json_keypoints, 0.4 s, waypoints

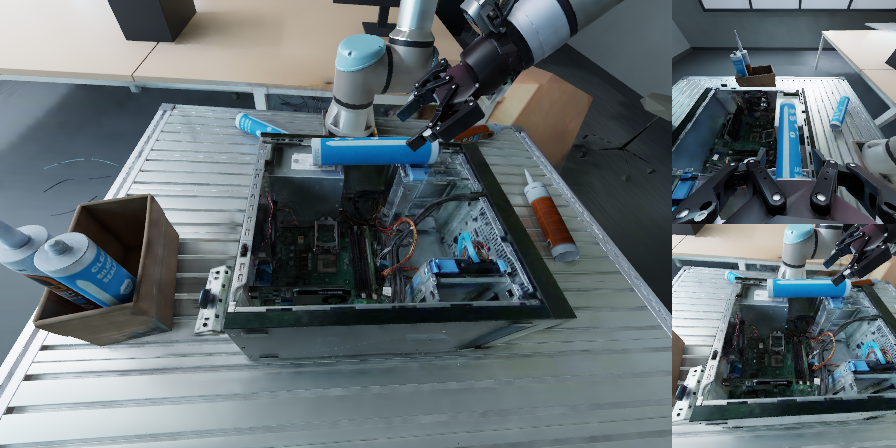R 354 36 238, 1 -61 -79, -100 -1 0, 76. Camera 737 -123 486, -60 11 -80, 5 99 10
{"arm": {"points": [352.9, 109.8, 332.4, 402.0, 36.6, 237.7, 305.6, 35.9, 237.4]}}

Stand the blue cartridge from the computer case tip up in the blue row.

{"arm": {"points": [353.3, 111.3, 292.2, 402.2, 38.2, 197.4, 305.8, 37.5, 197.2]}}
